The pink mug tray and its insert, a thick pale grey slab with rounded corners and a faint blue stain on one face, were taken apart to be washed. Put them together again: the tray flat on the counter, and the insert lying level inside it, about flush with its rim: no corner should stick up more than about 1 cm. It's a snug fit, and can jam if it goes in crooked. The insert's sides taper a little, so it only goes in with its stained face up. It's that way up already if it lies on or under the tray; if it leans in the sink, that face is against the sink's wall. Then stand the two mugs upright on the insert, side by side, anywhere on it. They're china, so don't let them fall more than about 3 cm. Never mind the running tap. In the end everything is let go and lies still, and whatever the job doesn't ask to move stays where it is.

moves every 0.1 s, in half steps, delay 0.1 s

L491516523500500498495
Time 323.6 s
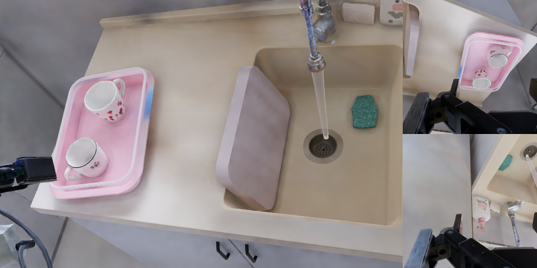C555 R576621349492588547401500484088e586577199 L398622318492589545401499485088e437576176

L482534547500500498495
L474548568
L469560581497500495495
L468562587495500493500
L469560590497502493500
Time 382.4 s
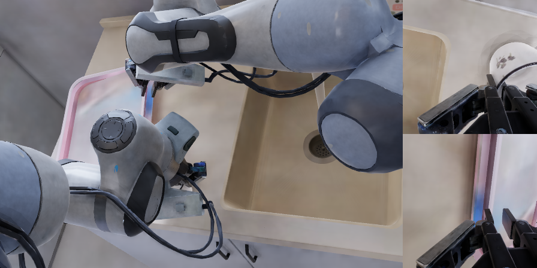C555 R410688401441581495420441491020e528610320 L431702348496598521400496499008e426555259

R503494486498500512500 L505508495
R503494486498500512506 L505504495504500499535
R501494486499502514506 L505500495504500499535
R500494488499502514506 L505500495504500499534
R501494486499502514500 L506502493504500499523
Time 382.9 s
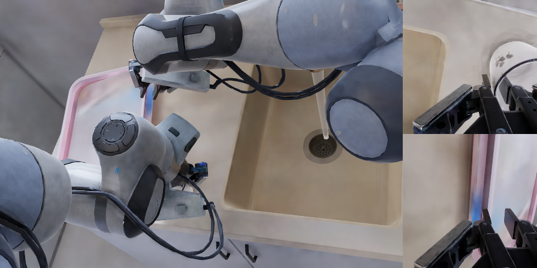C555 R409689401436576496424436492026e530608321 L431702348496598522400496499025e426555260

R501494484499502514500 L506474483502500498511
R501492486499502516500 L505446475
R501490486498502512500 L506436471
R502490488497502514500 L488416467498496498500
R500490488499502514500 L470406465496492497500
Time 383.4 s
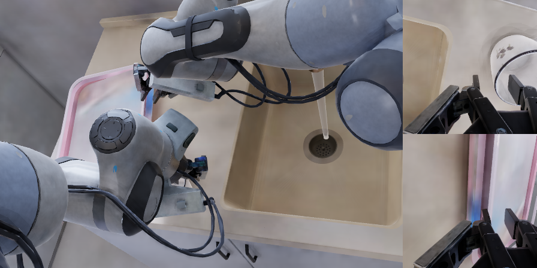C555 R409690399429571497429429494026e533607323 L431699349496597523400497497042e426554257

R498488489500500512500 L468420465496494497500
R498490489500500512506 L452434474495488495500
R498490491499502514506 L439450481491482492500
R495490493499502516506 L427460489490478490500
R495494493499502516500 L421464506488474487500
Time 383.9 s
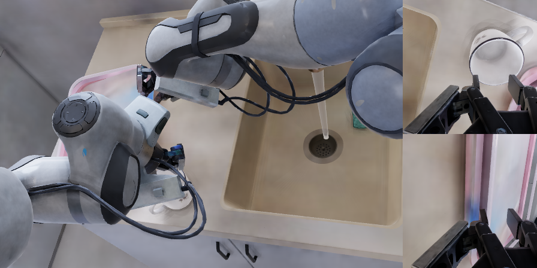C555 R409691398425566498434425495032e536606325 L422687348496598521401499486042e424552246

R493496494498504518500 L422466521489470485500
R493496496499504516500 L443472521490476488500
R491498496498504518500 L447484530488472487500
R491498496500504520500 L447496540487468485500
R490494500498502518500 L465506534486474487500
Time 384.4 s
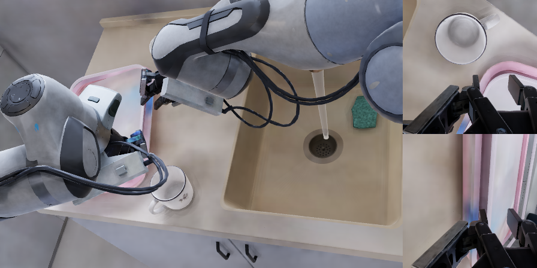C555 R409692396419559499441419496032e540608327 L406681352499599516407504464042e422552247

R492494500498504520505 L461512543487470485500
R491492502498504520505 L459514549485464485500
R492492500499506522506 L451512557483458482500
R490494500499506524500 L442510564484454480500
R492494500499506524500 L441510569484454480500
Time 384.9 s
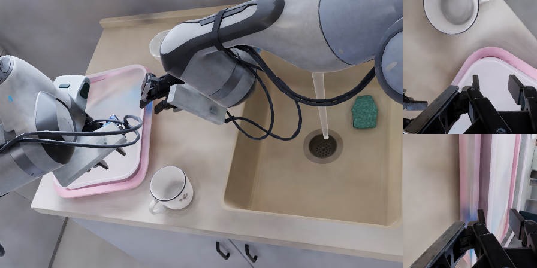C555 R408693395414551501449414497038e544612331 L394682360503600509418507443042e419555258

R491492502499506524500 L441512569484454480500
R493490507499506524500 L443512570484452480500
R494488507499506524500 L446512573486452479500
R494488509497506524505 L446510573486454479500
R496486509498508522505 L448508575486454479500
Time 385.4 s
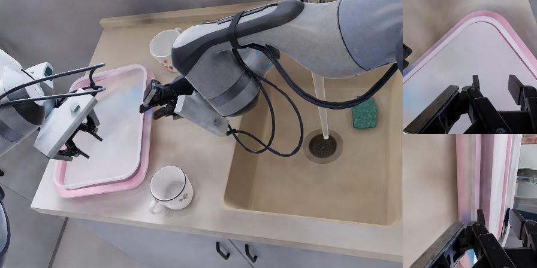C555 R407695393409541502459409498038e549620334 L379684371510599503441508419042e415562273

R498486512498508522506 L448506575486454479500
R498484512498508520500 L447506577486454479500
R500482512498506518500 L449506579486454477500
R501482513498506518500 L449506579488454477500
R501480515499506516500 L453514578488458479500
